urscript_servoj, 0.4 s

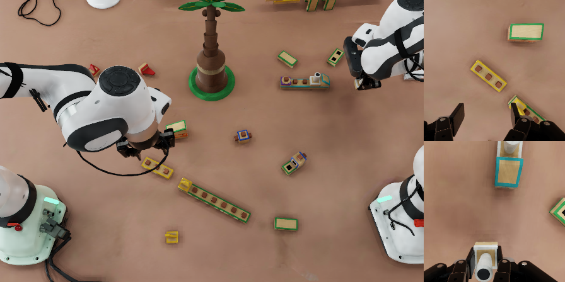R joints -2 8 9 -155 -7 162 -81, 400 -468 45, 0 0 -100, 100 9 0, 31. L joints -38 -20 -38 -158 -18 139 -73, 111 169 164, 0 -1 -100, 22 -97 1, 65. Camera -236 -6 1048, 40 2 -92, 0 -100 -2
servoj([-0.0268, 0.1392, 0.1604, -2.6981, -0.1164, 2.8207, -1.4052]) # right
rq_move(166) # right
servoj([-0.6671, -0.3490, -0.6615, -2.7514, -0.3196, 2.4317, -1.2713]) # left
rq_move(70) # left

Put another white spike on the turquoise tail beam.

servoj([0.0120, 0.2199, 0.1972, -2.4715, -0.1271, 2.6701, -1.2975]) # right
rq_move(255) # right
rq_move(71) # left
